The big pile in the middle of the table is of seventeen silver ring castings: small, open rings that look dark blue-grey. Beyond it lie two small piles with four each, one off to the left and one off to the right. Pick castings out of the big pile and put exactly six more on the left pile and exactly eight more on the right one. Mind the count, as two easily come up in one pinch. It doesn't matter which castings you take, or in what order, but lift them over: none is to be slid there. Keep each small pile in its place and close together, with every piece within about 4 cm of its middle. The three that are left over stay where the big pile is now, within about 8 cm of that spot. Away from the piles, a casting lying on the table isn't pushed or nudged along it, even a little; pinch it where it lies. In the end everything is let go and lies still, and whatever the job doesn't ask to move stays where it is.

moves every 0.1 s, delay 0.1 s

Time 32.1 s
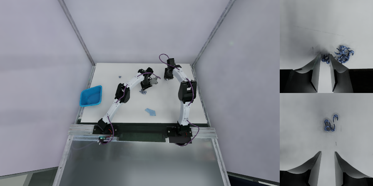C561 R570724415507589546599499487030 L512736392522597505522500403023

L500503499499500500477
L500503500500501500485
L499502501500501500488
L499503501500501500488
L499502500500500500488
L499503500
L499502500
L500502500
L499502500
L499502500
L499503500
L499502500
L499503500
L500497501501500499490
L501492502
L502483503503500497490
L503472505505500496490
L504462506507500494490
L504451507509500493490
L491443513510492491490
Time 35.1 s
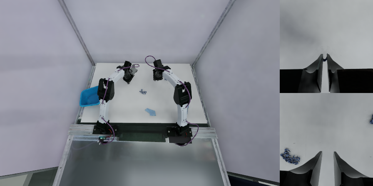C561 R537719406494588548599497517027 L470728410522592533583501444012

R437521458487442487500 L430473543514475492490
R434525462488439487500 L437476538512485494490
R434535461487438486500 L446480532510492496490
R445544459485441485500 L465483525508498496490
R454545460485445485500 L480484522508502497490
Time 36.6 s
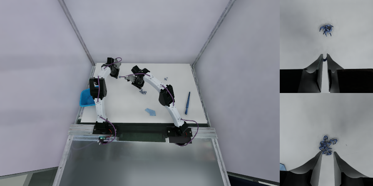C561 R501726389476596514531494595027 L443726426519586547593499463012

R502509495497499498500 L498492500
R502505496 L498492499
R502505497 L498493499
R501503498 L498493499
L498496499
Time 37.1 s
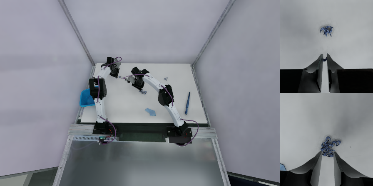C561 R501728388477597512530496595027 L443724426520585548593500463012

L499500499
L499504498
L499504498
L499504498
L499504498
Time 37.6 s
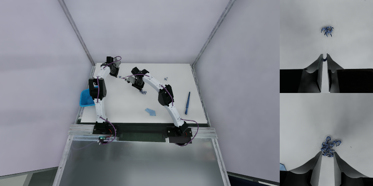C561 R502728387477597511530496595027 L443723426519585548593500463012

L499504498
L499504498
L499504499
L499504499
L499503499
L500503499
L500503500
R496502503501500501500 L505505510
R491504506 L509507521
R489508507 L515512534
R487511508 L520522539
R491511505501500501500 L521533531495500499490
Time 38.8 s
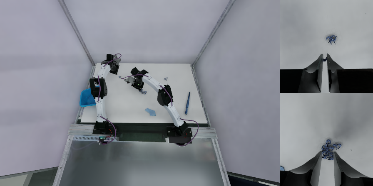C561 R500732388478597510530497595027 L443720437518583553593502464012

R494508505501500501500 L523536523494501499490
R495506506501500501500 L519534510493501499490
R496509506500501500500 L514529504494500500490
R496511505 L510524498495500500490
R496509505 L509521497496500500490
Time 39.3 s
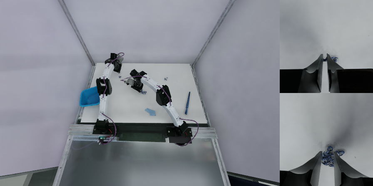C561 R500738387480598507529499596027 L447729444519584550593501464012

R497503505501501501500 L509519497497501500490
R497501505 L509520498
R497502504 L509519498
R498503504501501501500 L509519498
R498505504 L509520497
R498506504500501500500 L509519498
R498507503 L509520497
R498508503 L509519497
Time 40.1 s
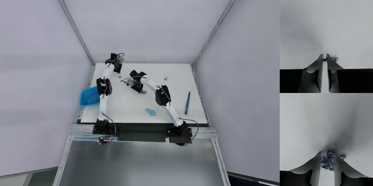C561 R500739387481598507529499596027 L448730444519585550593501464012

R498509503 L506515498
R499510503 L503509499
R499510503 L499502501
R499510503 L498497502
R499510503 L498495502
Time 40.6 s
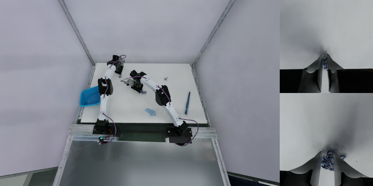C561 R500739387481598507529499596027 L450735443519586547593500463012

R499510503 L498496501
R499510503 L498496501
R499510503 L499496501
R499510503 L499496500
R499510503 L500496500
R499510503 L500496500
R499510503 L500496500
R499510503 L500496500
R499510503 L500496500
R499510503 L500496500
R499510503 L500496500
R499510503 L500497500
R499510503 L500497500
R499510503 L500497500
R499510503 L500497500
R499510503 L500497500
R499510503 L500497500
R499510503 L500497500
R499510503 L500497500
R499510503 L500497500
R499510503 L500497500
R499510503 L500497500
R498510503500501500474 L500497500
R499510503499501500474 L500498500
R499510502499501500483 L500497500
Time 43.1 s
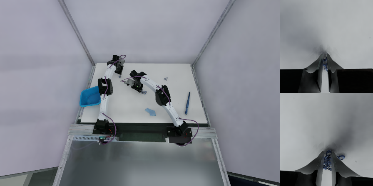C561 R500739388481598508529498596012 L450735443519586548593500463012

R499510501498501500490 L500498500
R499510501498501500490
R499510501498501500490
R499510501
R499510501
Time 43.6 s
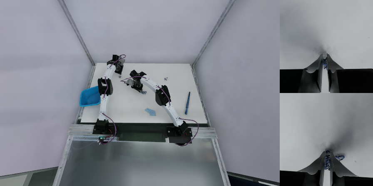C561 R500739388481598508529498596012 L450733444519585548593500463012

R499510501
R499510501
R499510501
R499510501
R499510501
R499510501
R499510501 L500501500500500500514
R499510501 L500500500500500500509
R499510501 L500500500500500500508
R499510501
R499510501
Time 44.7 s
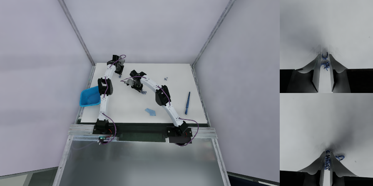C561 R500739388481598508529498596012 L450734443519586548593500463021

R499510501
R498505501500500501490
R498500502
R497490504502501503490 L500494502501500500500
R495480505504501504490 L500489503502500499500
R495469507506501506490 L500479504504500499500
R494458508507501507490 L501469505506500499500
R507449513508508509490 L501459506508500499500
R519439518509516510490 L501452506509500499500
R542436526510525511490 L512464493507500499523
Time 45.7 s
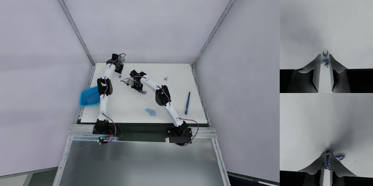C561 R501737387481598508531499595012 L450726444520583552593501463021

R560435536512532513490 L524479480504500499523
R574447544513538513490 L539494462501499500517
R578458546513541513490 L554496459503500499500
R574468546514541512490 L563497458503509502500
R570473544514540512490 L563496459501518505500
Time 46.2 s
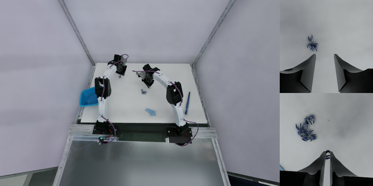C561 R528728396479595522568498574012 L463721427521584550591501459043

R570475543514538511490 L558498460499527509500
R572473545515537510490 L553503455495534513500
R574474545514531508490 L550511446491541517500
R575476544514525507490 L550515439488546520500
R568480539512515505490 L550516438487548520500
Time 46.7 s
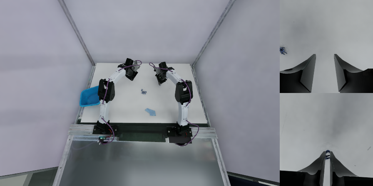C561 R557730406485593535592500539012 L485720409528589537568509427043

R560484534511508503490 L551516440488549520500
R541486526509503502490 L545523446487545519500
R526488523508499501490 L537535448485542520500
R511487520507498501490 L521538459486530517500
R505483519508498501490 L509534470488520514500
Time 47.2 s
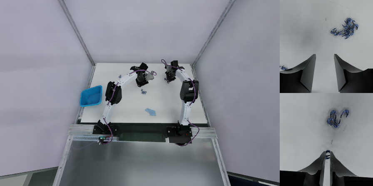C561 R573731411486592538595501531012 L505720390525595516519511403043

R502479518508498501490 L499525482491511509500
R503478517508499500490 L497518493494506506500
R503478517508499500490 L497517497495503505500
R503479516508499500490 L497518498496502504500
R503482513507500500490 L498519498496502504500
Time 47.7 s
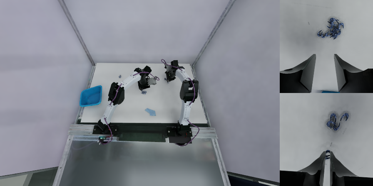C561 R573729413485590540595501532012 L506721386522597511511509401043

R503488508505500500490 L497520498495502504500
R503491505503500500490 L497519497495501504500
R503492504 L498515498496501503500
R502492503 L498507498
R500495501 L500498500
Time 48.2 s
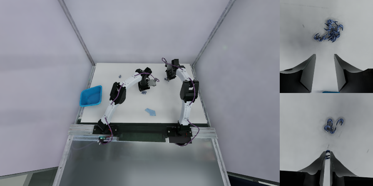C561 R574728416485589543595500533012 L505727385517598506509504400043

R499496500 L501494501
R499496500 L501494501
R499497499 L501495501
R499497499 L501495501
R499497500 L501495501
R499497499 L501495501
R499497499 L501496501
R499497499 L501496500
R499497499 L501496500
R499499499 L501496500
L501496500
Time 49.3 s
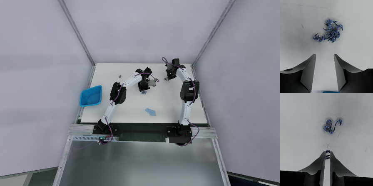C561 R574726416485588544595499533012 L505727386518598506508504400043

R499503499 L501496500
R500503499 L501496500
R500503499 L501496500
R500503499 L501497500
R500503499 L501497500
R500503499
R500503499
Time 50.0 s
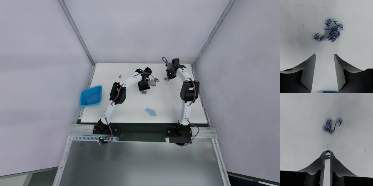C561 R574726416485588544594499533012 L505726386518598506508505400043

R500503499
R500502499
R499503499 L500501501500489499489
R500503499 L501501503500478498489
R500502499 L501500505500465497491
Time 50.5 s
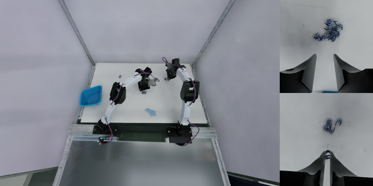C561 R574726416485588544594499533012 L505726385519598507514504401033

R500502499 L502500509500456496500
R500502499 L501500512501448496500
R500502499 L501500515501443496500
R500502499 L501502516501439496500
R500502499 L501504516501437497500
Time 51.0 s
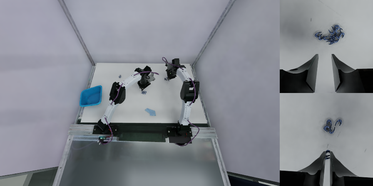C561 R574726416485588544594499533012 L507723387519597515563500422032

R500502499 L501507516501437497500
R500502499 L500511515500438498500
R500502499 L498517512498443499500
R500502499 L496521511497446500500
R500502499 L494526508496458502500
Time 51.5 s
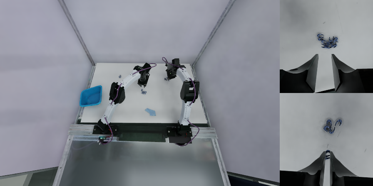C561 R574726416485588544594499533012 L511717392514595527597492477032

R500502499 L492529506496469504500
R500502499 L491529504496481506500
R500502499 L491528504497488507500
R500502499 L492526504498492507500
R500502499 L491527504498495507500
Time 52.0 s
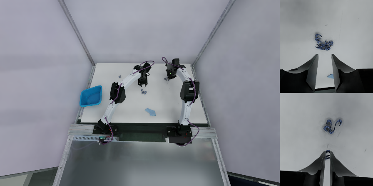C561 R574726416485588544594499533012 L511718393510596527599489501032

R500502499 L491527503498496508500
R500502499 L492525503498497507500
R500502499 L494518502499498505500
L496506501
R500502499 L499496502
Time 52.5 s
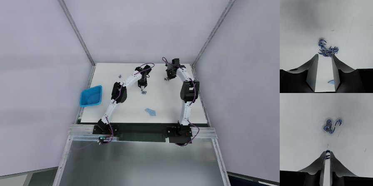C561 R574726416485588544594499533012 L509726394502597525600496505032

L500495501
L501495500
L501495500
L501495500
L501495500
L501495499
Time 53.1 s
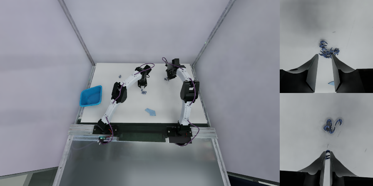C561 R574726416485589544594499533012 L508727394502597526600497505032

L501494500
L501494500
L501494500
L501496500
hold
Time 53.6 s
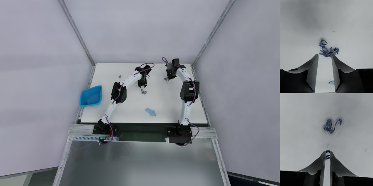C561 R574726416485589544594499533012 L509725394503596527600496505032

hold
L500502499
L500502499
L501502499
L500502499
R496502507 L501507500498500501500
R491504514 L501512501
R486506523 L500519500497500502500
R482505530 L500526500495500503500
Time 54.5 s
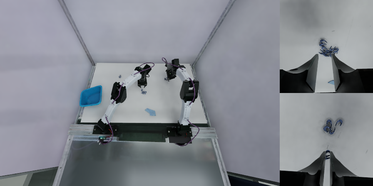C561 R573730417485589542595500533012 L509725394503596527600496505032

R481501530 L499530499495500504500
R483500526 L499534498494500504500
R490500519 L498533497494500504500
R495501514502502499490 L498529497494500504500
R498500509 L499527497495500503500
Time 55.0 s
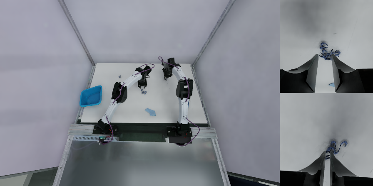C561 R568734425484589542594501534012 L508729394501597525600498505032

R499498508503502499490 L499527497495500503500
R499495509503501499490 L499524498496500503500
R499495509504501499490 L499523498496500503500
R499495509504501499490 L499523498496500503500
R499495509504501499490 L499524498495500503500
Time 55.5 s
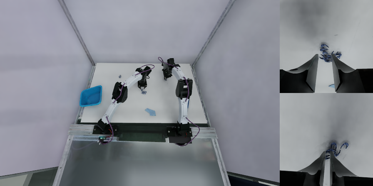C561 R568735425484590541594501533012 L508731394500597523600499505032

R499495509503501499490 L499522498496500503500
R499495509503501499490 L499520498496500502500
R499495509504501499490 L499517498497500502500
R499495508503501499490 L499516498497500502500
R499495507503500499490 L500515498497500502500
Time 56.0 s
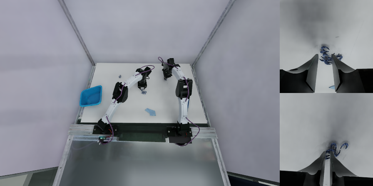C561 R568735426485590542595501532012 L508733394499598522600500506032

R499495506 L500512499
R499496504 L500505500
R500497503
R500498502
hold
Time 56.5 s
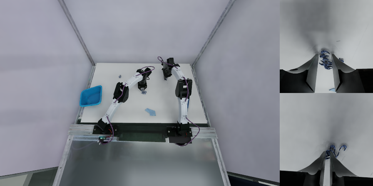C561 R568734427486589544595499532012 L508736394498598520600501506032

L500501499
L500501499
hold
hold
hold
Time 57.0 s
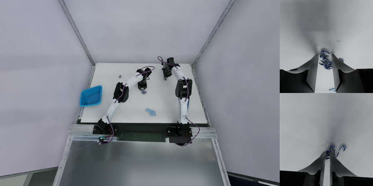C561 R568734427486589544595499532012 L508736394498598520600501506032

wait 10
R500500499500500500514 L500501499500500500468
R500500499500500500509 L499501499500500500468
R500500499500500500508 L499501499500500500479
L498501499500501501483
L498501499500501501483
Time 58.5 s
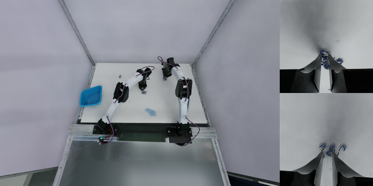C561 R568734427486589544595499532020 L508736394498598520600501506018

L498501499500501501483
R500495500501500501500 L499496500501501500490
R500490501502500501500 L500491501502501499490
R500480502504500501500 L501481502504500498490
R500470503506500501500 L502471504505500496490
R500459504508500501500 L503460505507500495490
R500449505511500501500 L503449507509500493490
R485451495510500501507 L490441513512500494490
R470458485509500501507 L478434519514500495490
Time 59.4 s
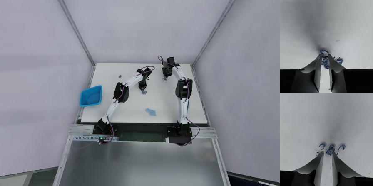C561 R567729428485587547595498532021 L508734394499598521600500506018

R448471470506500501505 L456438530517500497490
R433482461503501501500 L440446542519500498490
R427487458499503500500 L428460547521500500490
R430487459497505499500 L426467551522501501490
R436487460494508498500 L429472552524503502490
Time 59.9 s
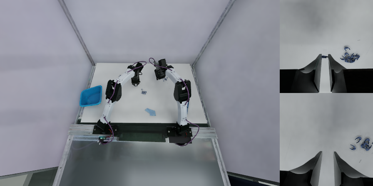C561 R540726415482587546593499538027 L485726402497596529600500509018

R441489455489509497500 L434471553525504502490
R443492454487510496500 L435473553524504502490
R441499455486510496500 L434474554523504501490
R450515454483509494500 L440476551520504501490
R459525453480509492500 L447479545517504500490
